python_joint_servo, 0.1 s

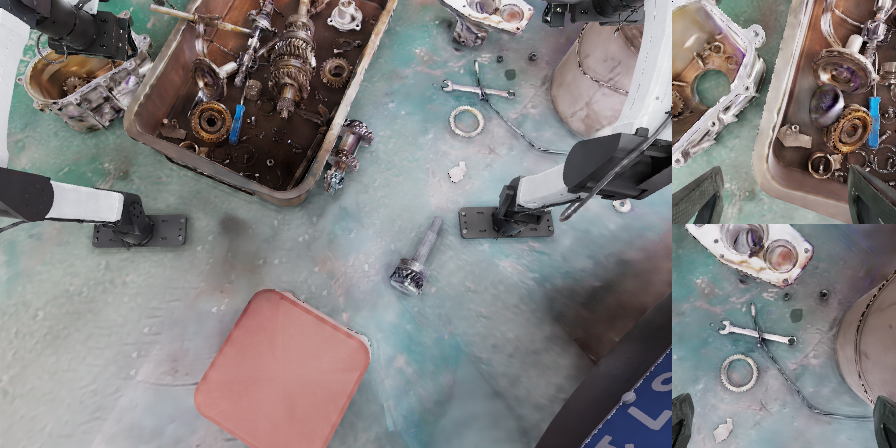R joints -13 78 99 -84 -6 -11, 279 -444 307, 46 1 -89, 1 -100 -1, 98. L joints -10 76 90 -82 -2 -2, 268 360 268, 38 -3 -93, -13 -99 -2, 71. Camera -240 -30 894, 27 0 -96, -2 -100 -1
right.servo_j([-0.220, 1.362, 1.735, -1.473, -0.111, -0.200])
right.gripper.move(0.098)
left.servo_j([-0.177, 1.328, 1.568, -1.425, -0.041, -0.030])
left.gripper.move(0.071)

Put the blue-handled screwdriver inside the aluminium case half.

left.servo_j([-0.351, 1.353, 1.526, -1.397, -0.134, -0.202])
left.gripper.move(0.060)
